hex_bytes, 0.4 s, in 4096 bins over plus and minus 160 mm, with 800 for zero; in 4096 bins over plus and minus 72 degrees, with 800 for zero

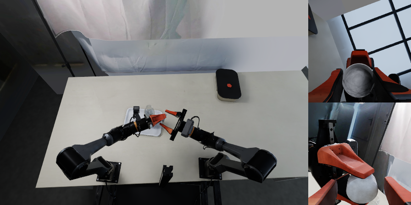R 53 723 343, -90 -16 40, 44 -30 85, 64. L 36 722 349, 93 -5 35, 6 -95 -31, 38. Camera 1020, 0 86 51, 100 0 0

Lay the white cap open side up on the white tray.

7FD80678B8007FC80440784E7DB7A88087F980CFFF
